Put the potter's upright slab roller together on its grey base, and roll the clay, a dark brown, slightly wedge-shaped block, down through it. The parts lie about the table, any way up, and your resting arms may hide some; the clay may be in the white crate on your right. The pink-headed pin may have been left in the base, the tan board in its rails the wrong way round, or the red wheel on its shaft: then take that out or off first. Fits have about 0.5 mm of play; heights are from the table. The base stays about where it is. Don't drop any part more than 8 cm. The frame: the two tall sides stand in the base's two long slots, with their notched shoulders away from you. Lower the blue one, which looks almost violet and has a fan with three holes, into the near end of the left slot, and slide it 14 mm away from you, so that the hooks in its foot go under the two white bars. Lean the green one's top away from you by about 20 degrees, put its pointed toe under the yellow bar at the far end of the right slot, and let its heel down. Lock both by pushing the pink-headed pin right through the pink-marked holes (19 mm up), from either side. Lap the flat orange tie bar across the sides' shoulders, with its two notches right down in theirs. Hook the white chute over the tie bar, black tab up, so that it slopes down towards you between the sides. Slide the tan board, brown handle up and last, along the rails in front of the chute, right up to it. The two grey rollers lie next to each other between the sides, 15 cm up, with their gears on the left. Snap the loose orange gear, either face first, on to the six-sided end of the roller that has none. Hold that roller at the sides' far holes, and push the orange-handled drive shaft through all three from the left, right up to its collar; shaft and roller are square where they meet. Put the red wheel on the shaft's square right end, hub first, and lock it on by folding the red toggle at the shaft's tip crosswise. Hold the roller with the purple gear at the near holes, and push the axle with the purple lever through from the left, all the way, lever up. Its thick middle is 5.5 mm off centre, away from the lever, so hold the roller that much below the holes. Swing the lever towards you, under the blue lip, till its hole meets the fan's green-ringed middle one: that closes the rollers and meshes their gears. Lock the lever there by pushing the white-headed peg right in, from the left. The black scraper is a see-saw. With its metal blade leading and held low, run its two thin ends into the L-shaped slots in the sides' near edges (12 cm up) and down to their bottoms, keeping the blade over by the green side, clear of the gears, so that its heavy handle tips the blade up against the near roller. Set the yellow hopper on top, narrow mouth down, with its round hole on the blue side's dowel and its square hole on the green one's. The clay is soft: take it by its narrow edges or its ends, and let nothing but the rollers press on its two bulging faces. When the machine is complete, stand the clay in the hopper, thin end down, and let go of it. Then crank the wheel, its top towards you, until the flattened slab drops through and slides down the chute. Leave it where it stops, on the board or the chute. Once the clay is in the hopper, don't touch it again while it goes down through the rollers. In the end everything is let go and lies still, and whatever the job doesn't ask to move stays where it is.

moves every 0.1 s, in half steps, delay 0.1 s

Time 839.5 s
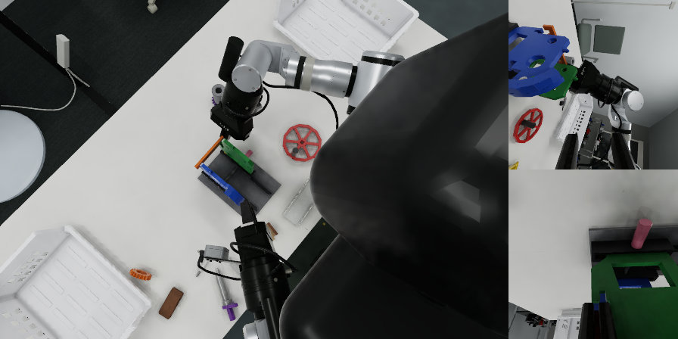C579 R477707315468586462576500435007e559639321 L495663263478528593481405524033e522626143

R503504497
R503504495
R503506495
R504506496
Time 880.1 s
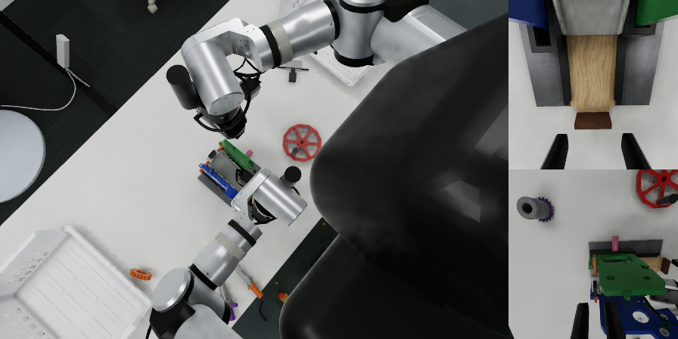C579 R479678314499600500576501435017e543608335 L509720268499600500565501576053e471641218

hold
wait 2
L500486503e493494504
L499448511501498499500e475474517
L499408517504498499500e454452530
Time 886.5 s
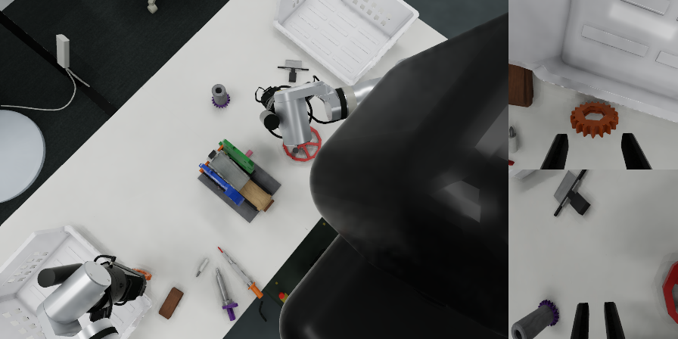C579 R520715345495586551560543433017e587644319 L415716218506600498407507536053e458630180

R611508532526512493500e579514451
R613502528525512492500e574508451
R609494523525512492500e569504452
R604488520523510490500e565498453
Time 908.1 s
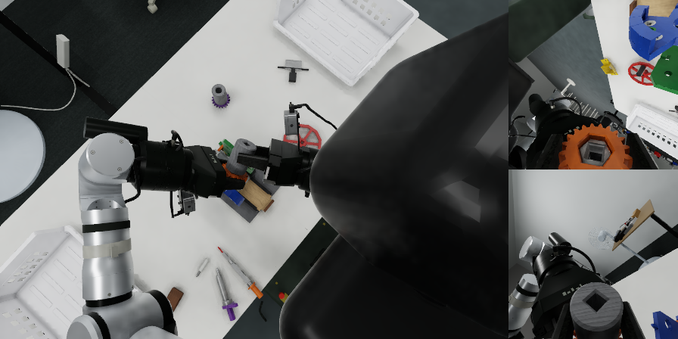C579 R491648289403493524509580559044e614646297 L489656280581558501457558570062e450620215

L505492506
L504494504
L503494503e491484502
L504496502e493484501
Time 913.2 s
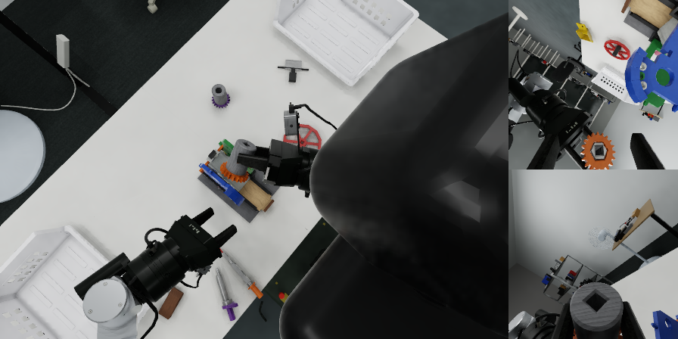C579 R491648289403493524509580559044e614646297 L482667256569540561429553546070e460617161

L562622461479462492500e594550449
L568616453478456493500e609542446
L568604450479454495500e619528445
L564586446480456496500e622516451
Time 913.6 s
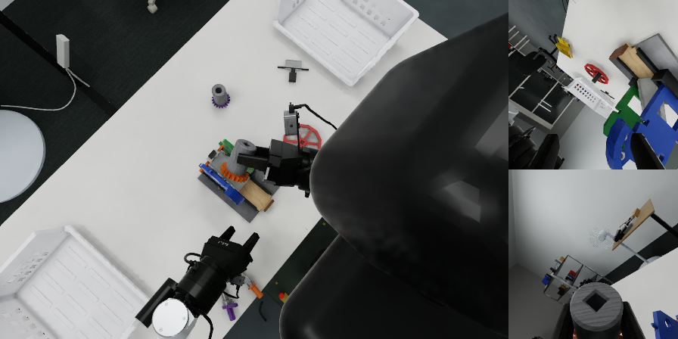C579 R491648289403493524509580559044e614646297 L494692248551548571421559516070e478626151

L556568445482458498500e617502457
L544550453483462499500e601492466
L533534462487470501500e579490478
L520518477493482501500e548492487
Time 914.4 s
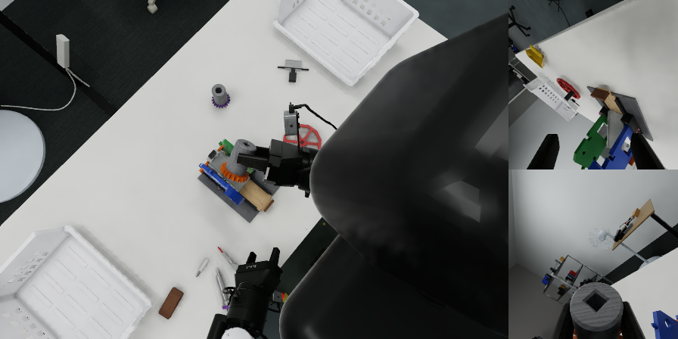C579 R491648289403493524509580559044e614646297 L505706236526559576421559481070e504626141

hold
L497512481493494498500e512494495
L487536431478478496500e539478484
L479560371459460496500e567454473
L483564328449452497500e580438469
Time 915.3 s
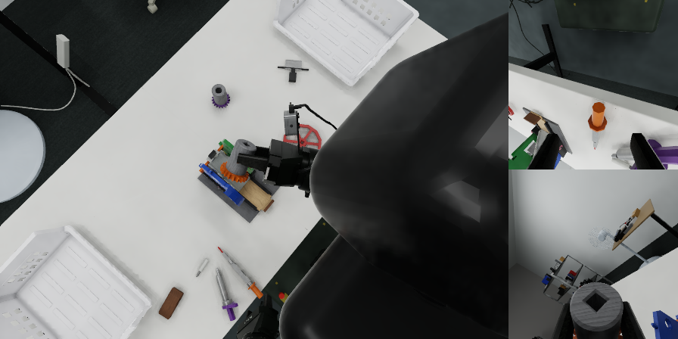C579 R491648289403493524509580559044e614646297 L501719199503584554438544435070e521613135

hold
hold
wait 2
L501500501500504500500e499502501
L509500508500516506500e496502501
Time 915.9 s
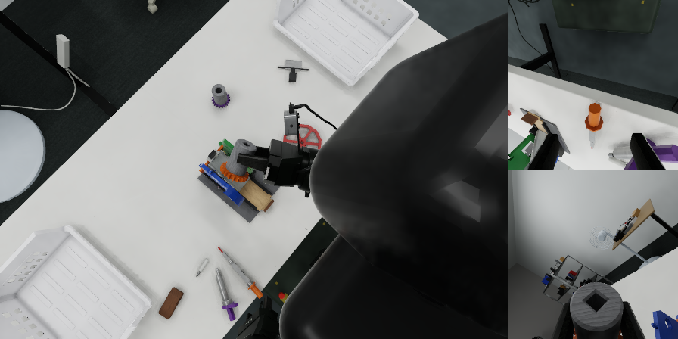C579 R491648289403493524509580559044e614646297 L501719198503584554438544435070e521612135

L518498514499534511500e493504501
L527498519502552517500e490506501
L531498520501564523500e487508501
L534498518500574527500e484508500
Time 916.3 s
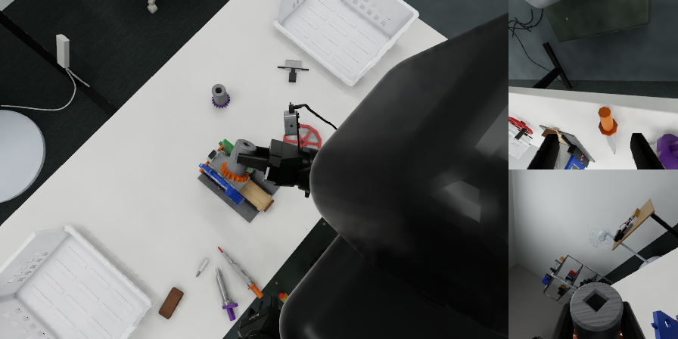C579 R491648289403493524509580559044e614646297 L505719200509585552418536456070e520613135

L532496517501582531500e483508502
L528498513501586534500e482508500
L521498508501590537500e480508502
L512498505500590540500e480508502
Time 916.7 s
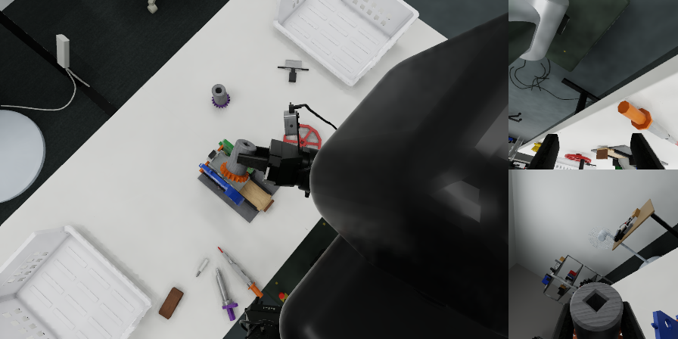C579 R491648289403493524509580559044e614646297 L511719203517589543402512514070e517614135

L504498504500588540500e480508502
L496498504499584538500e481510503
L486496505498578537500e483508502
L483494505498570534500e483506502
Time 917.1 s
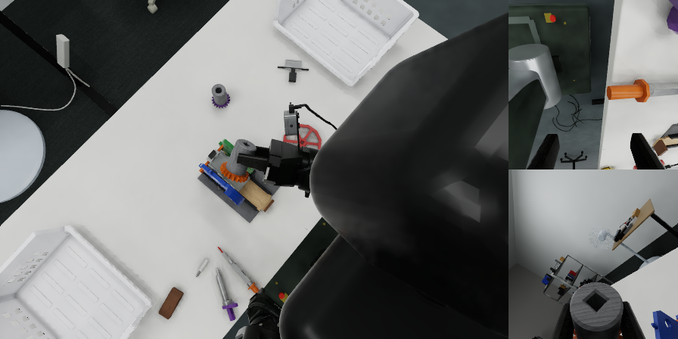C579 R491648289403493524509580559044e614646297 L511719203514594532430486570070e513616136

L480494504498560531500e486504502
L480494504498548525500e489504502
L486494505498534518500e490504501
L491496502499520511500e493502501
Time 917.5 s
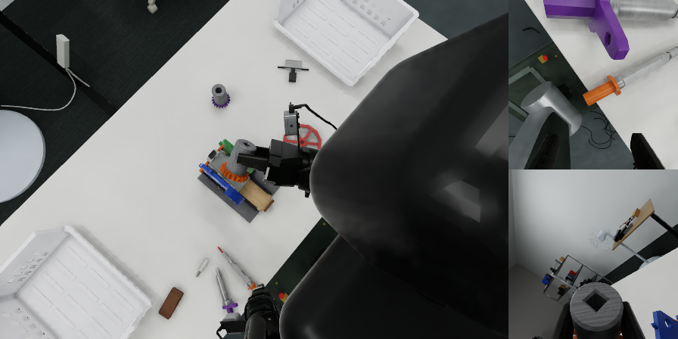C579 R491648289403493524509580559044e614646297 L507717204505596526468477592070e511616136

L497498503501510504500e497500500
hold
hold
hold
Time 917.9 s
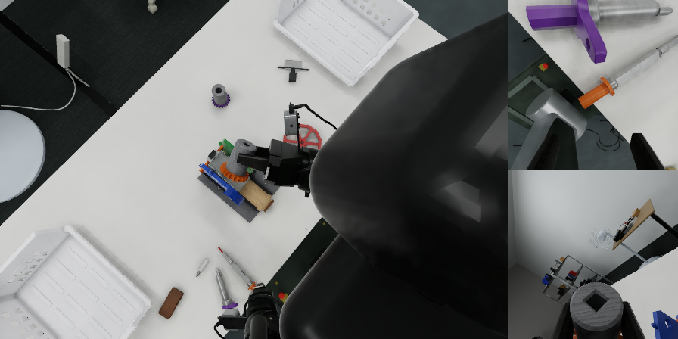C579 R491648289403493524509580559044e614646297 L506717204504596526475475594070e510617136

hold
L500502497499504501500e501502501
L498506494498516510500e506502500
L495510491496532520500e510504502
L499514487496544525500e513504502
L501514486494554529500e515502502
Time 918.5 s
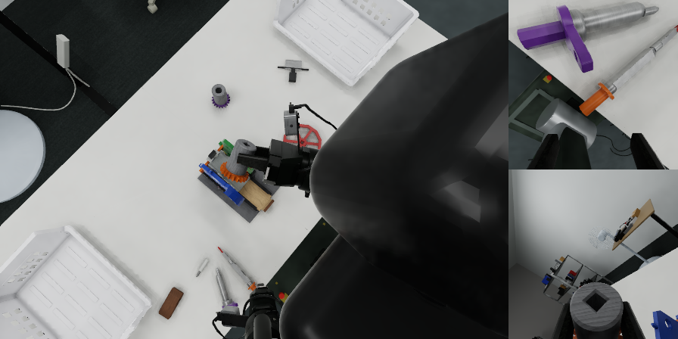C579 R491648289403493524509580559044e614646297 L504718203498597525494475597070e511617136

L502512487491562532500e518502502
L502508493491564532500e520504504
L503506497491562532500e518502502
L504504499491558529500e518502502
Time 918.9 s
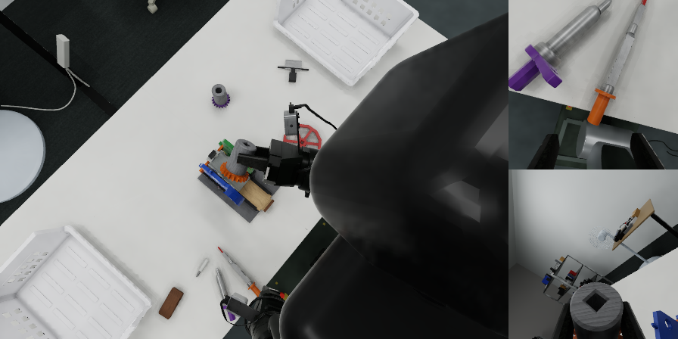C579 R491648289403493524509580559044e614646297 L503720201484596523543486589070e515618137

L507500502492552524500e515500502
L507500502495538518500e513500502
L505500503497522511500e507500502
L504500499497510503500e504500502
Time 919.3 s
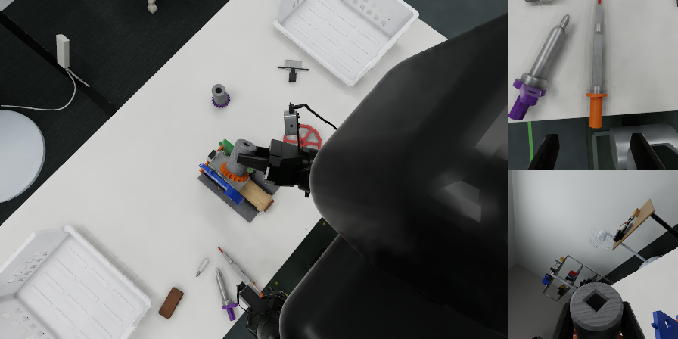C579 R491648289403493524509580559044e614646297 L503720202476594525571499571070e517618137

hold
hold
hold
hold
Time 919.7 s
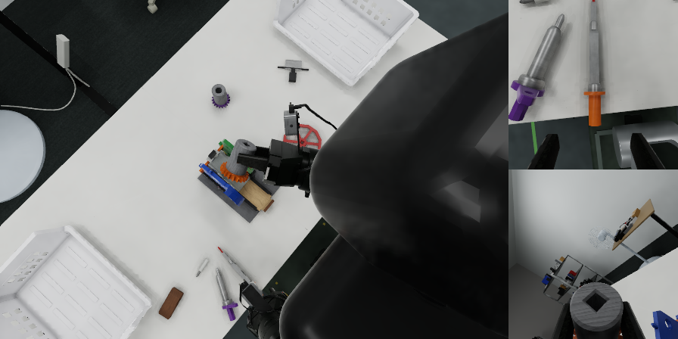C579 R491648289403493524509580559044e614646297 L504720201477594525573500568070e518618137

L498512504500500500466
L495524507500500500466
L492528509501498501479
L495518507
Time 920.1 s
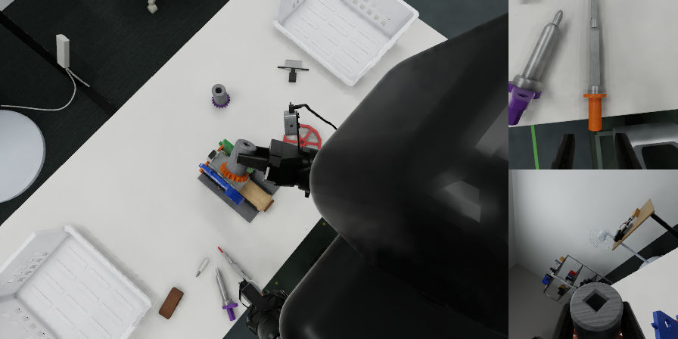C579 R491648289403493524509580559044e614646297 L504723202477594525573500569038e518620138

L494518505
L491524508
L490528509
L494518508
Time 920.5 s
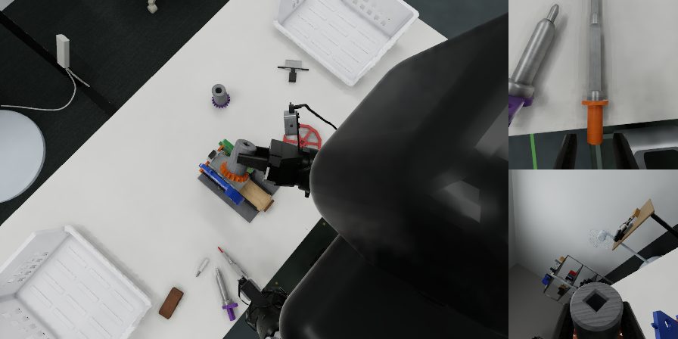C579 R491648289403493524509580559044e614646297 L502728203476594525572500569036e518623140

L495518507
L494524508
L495516507500500500464
L498504504500500500464
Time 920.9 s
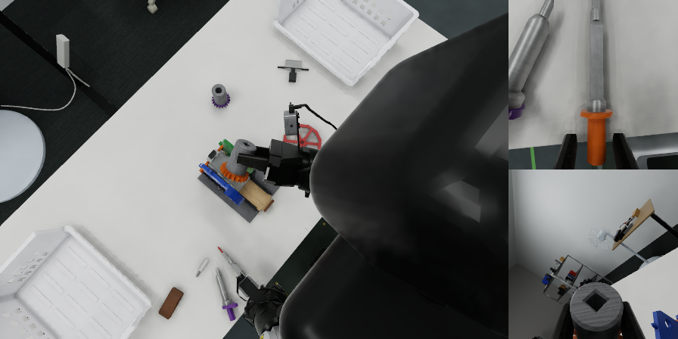C579 R491648289403493524509580559044e614646297 L501732204476594525572500569028e517626142

L501500501500500500479
L501500501500500500485
L500500500500500500485
L500500500500502500485
L500478500
L500456500
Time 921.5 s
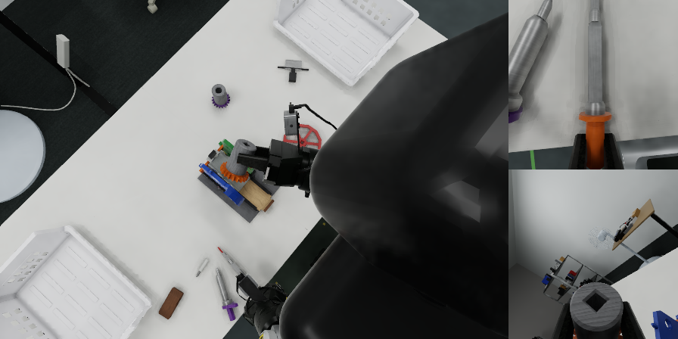C579 R491648289403493524509580559044e614646297 L501731205476594525572500569016e517626142

L503422497
L504396496
L503432497
L502482496
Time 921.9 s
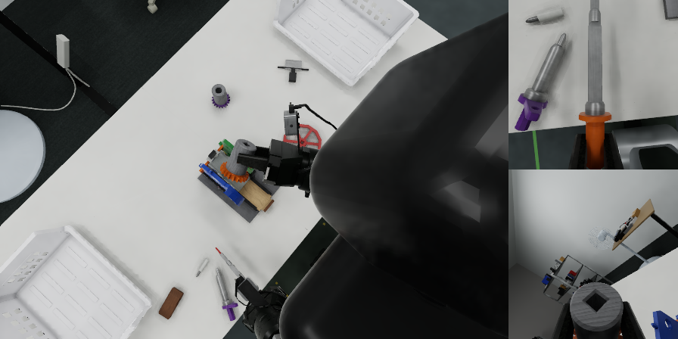C579 R491648289403493524509580559044e614646297 L501716205476594525573500569016e516618137

L499500496
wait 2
L500502503500502500490e493502501
L502504517503512497490e477508501
L505508539509528495490e456516504
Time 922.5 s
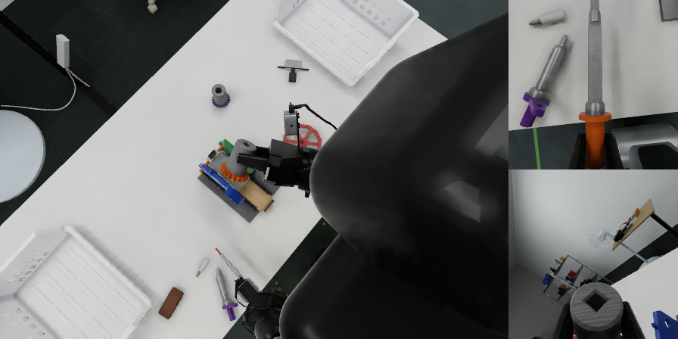C579 R491648289403493524509580559044e614646297 L502715205477594526574500567016e514617137

L502510554513540497490e434522510
L501512561514550498490e417524518
L496510562516558500490e402522523
L485508556515562502490e391514530
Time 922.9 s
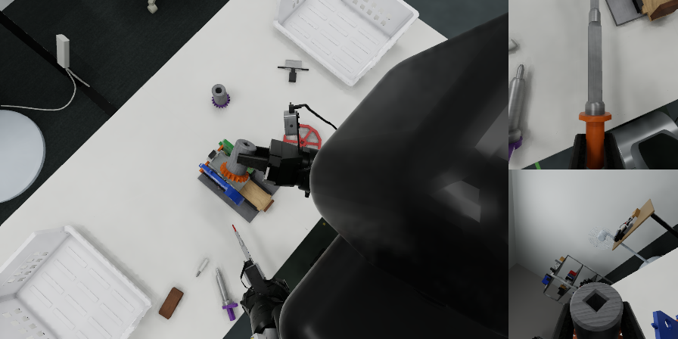C579 R491648289403493524509580559044e614646297 L503717217493591541593491536016e498621140

L470508548514564506490e384504539
L449504540513562512490e383492545
L429498534512560516490e384478550
L409494527509556519490e391464552
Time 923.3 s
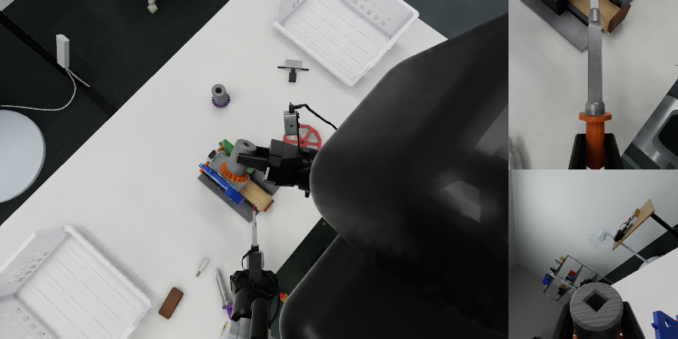C579 R491648289403493524509580559044e614646297 L497718225507587549600495496016e478621147

L392486526507548523490e402454549
L380476524507540526490e415444546
L375466525510534526490e431438540
L375460525508526527490e444438534
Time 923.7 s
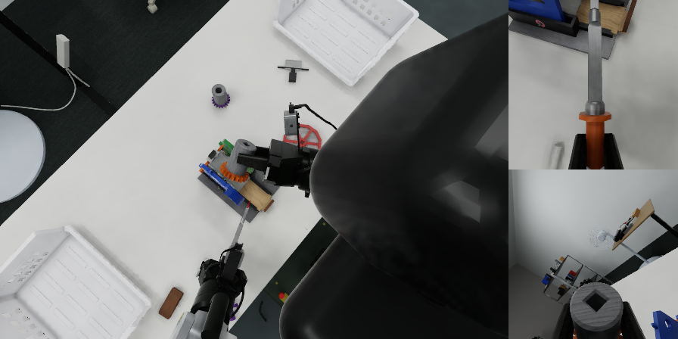C579 R491648289403493524509580559044e614646297 L477715230510585551592511464016e460612156

L385456522506520524490e459444526
L402458520507516520490e472450520
L425466515506508516490e482462513
L457478509504504510490e490478506
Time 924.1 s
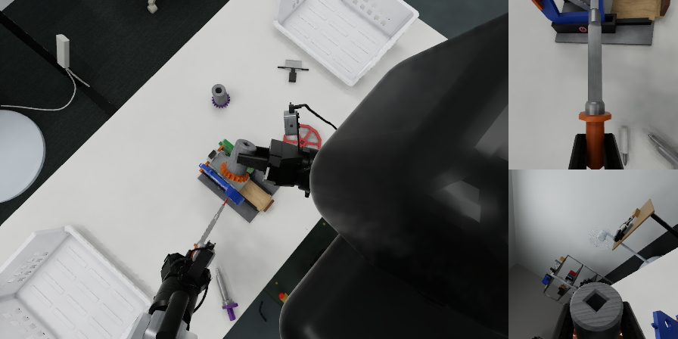C579 R491648289403493524509580559044e614646297 L455707233504584554584527453016e452601161

L483490505e497490503
L494498500
hold
hold
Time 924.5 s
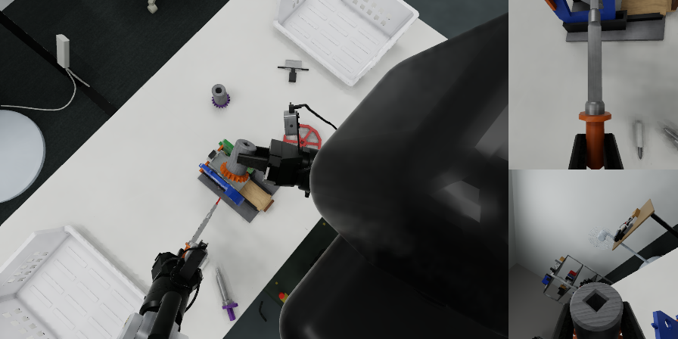C579 R491648289403493524509580559044e614646297 L452705234502583555583530452016e451599162

hold
L488496511501502504490e495500507
L461490537505508514490e491506516
L432482568508516525490e487514528
L421472586511516528490e485518535
L427466586511514525490e487514533
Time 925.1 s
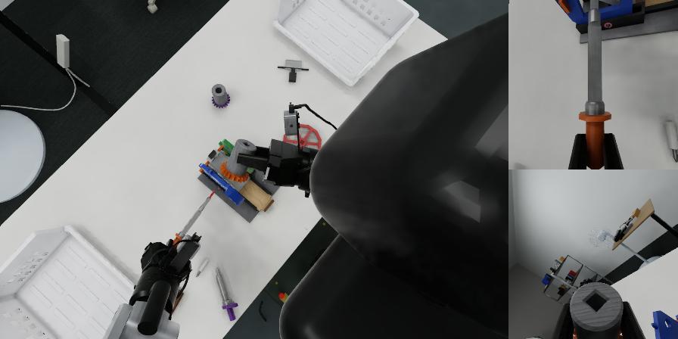C579 R491648289403493524509580559044e614646297 L442703242497581558574541447016e449600165

L452474561507510517490e492510524
L480488529504502507490e497506511
L497498508
hold
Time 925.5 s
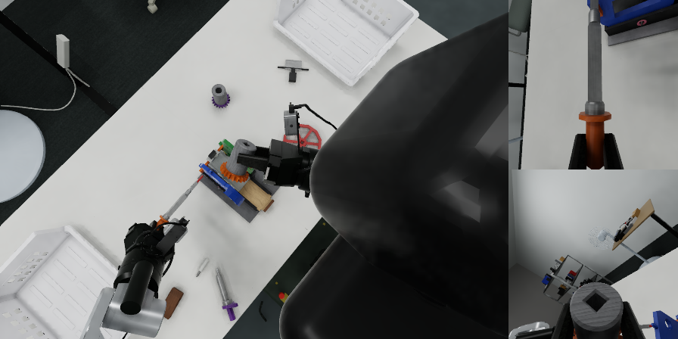C579 R491648289403493524509580559044e614646297 L434698252492578562566551445016e447602169

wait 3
Re499502499
R497500505497502500490e494502502
R492500515493504501490e490504509
R487500522490504501490e483504517
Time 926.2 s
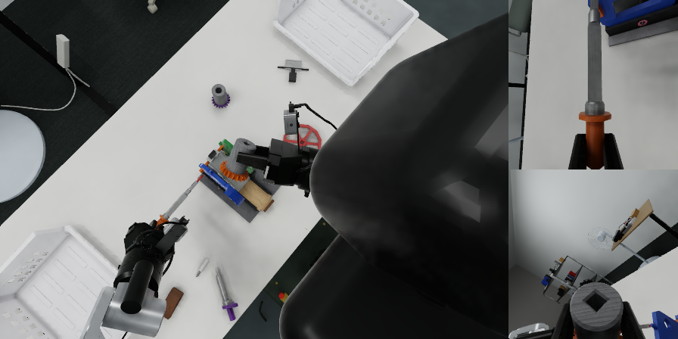C579 R490648290403494525510581558044e613646298 L434698253492578562566551445016e447602169

R483502529486504499490e479504524
R480504534485506498490e473504530
R476502540483508499490e467502535
R474502540480506499490e462500539
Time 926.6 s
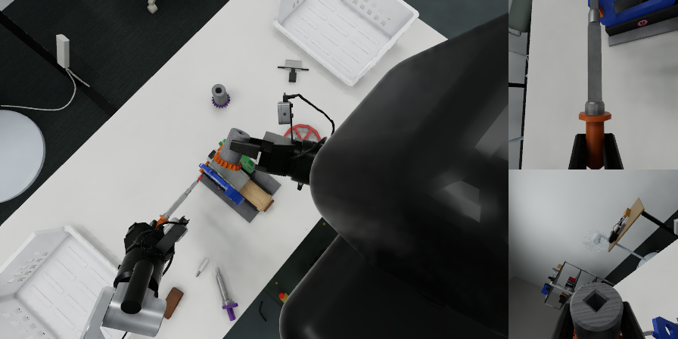C579 R487649297405498530513587547044e609646303 L434698253492578562566551445016e447602169

R469506541480506496490e459498542
R468508545479508495490e456496544
R468506545478508493490e450492547
R468508542478508490490e449488548
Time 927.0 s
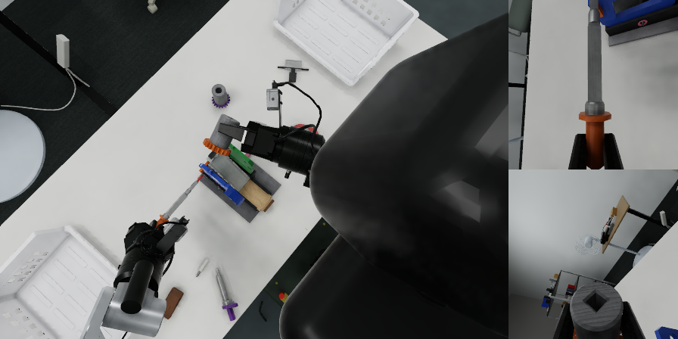C579 R481651305407507535519593531044e600646311 L434698253492578562566551445016e447602169

R465506539479508489490e446486548
R465506536478506487490e446482548
R468508534480506486490e446476548
R471506531481508485490e445472546
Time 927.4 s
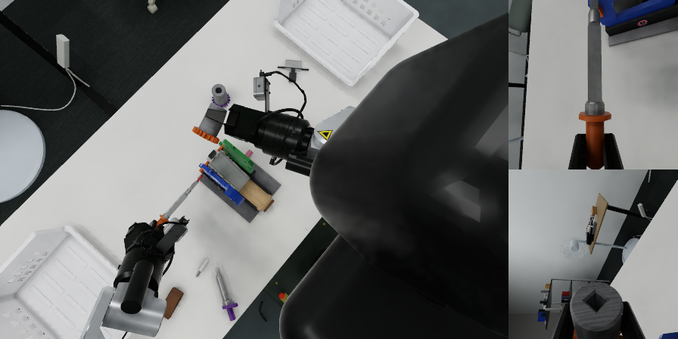C579 R475654313410523538530595512044e590643320 L434698253492578562566551445016e447602169

R476506524483506481490e445470544
R479502519484504479490e448466541
R483498517484504479490e449462540
R486496515487504479490e452460537
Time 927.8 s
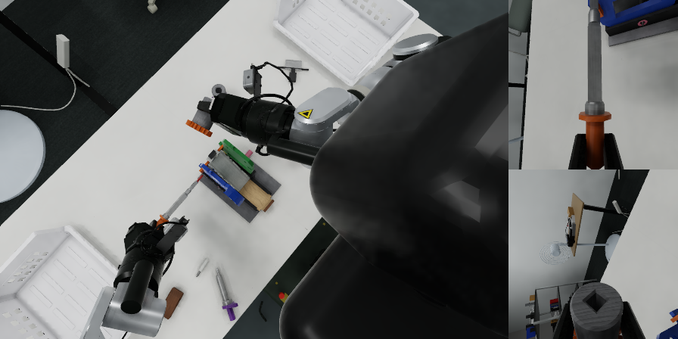C579 R471658317417543537545589497044e579637329 L434698253492578562566551445016e447602169

R492494512490504480490e454458533
R497492508491502478490e457458530
R502490506491502478490e462458526
R505486506493502480490e465458523
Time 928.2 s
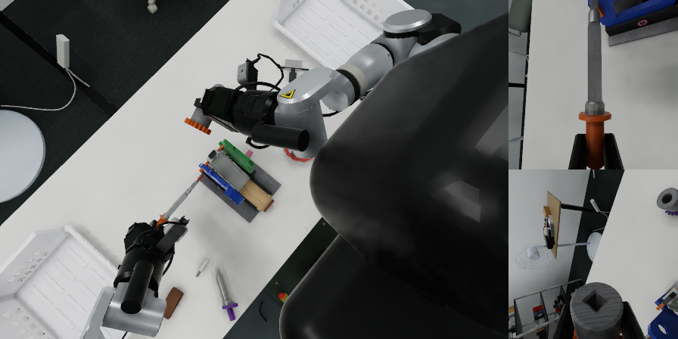C579 R471658318427560534559580488044e571629335 L434698253492578562566551445016e447602169

R507486505495502483490e468460521
R507484505497502484490e472464517
R510488502498502483490e475468514
R510486502498500486490e480472510
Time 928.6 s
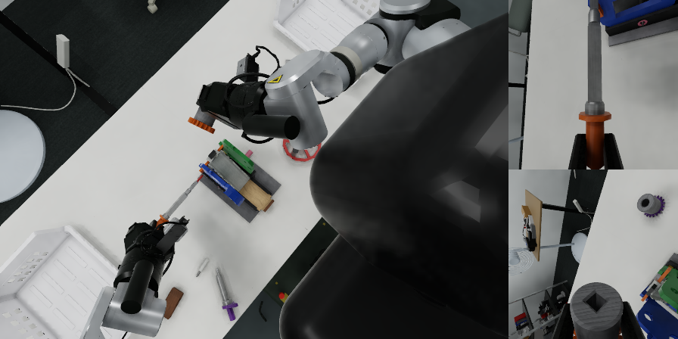C579 R474656318437571531570570484044e565621339 L434698253492578562566551445016e447602169

R507488502499500490490e487476509
R507490505500502494490e490482506
R503494503499500496490e496490504
Re499496501
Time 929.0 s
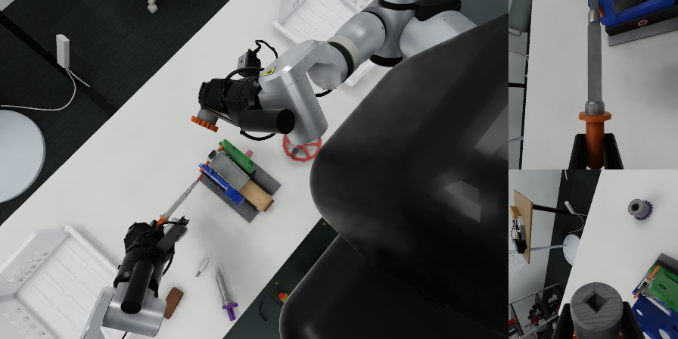C579 R475654318442575531575564483044e562617340 L434698253492578562566551445016e447602169

hold
hold
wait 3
R500506500500502497490e497500500
R501518501496502493490e492500497
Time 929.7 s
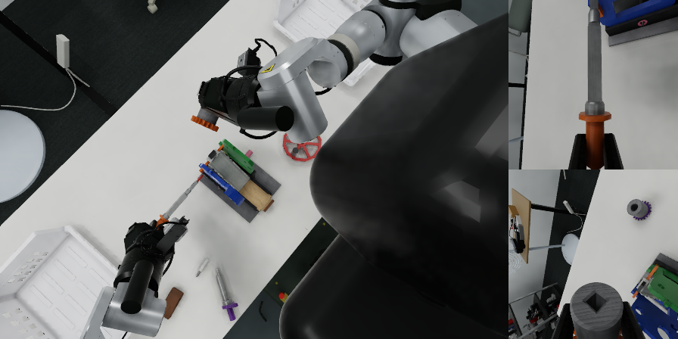C579 R475654318443576531575564483044e561617340 L434698253492578562566551445016e447602169

R500536500491504484490e486500494
R500550500487506477490e476500492
R500558497483508472490e469498490
R503562495481510469490e467496487
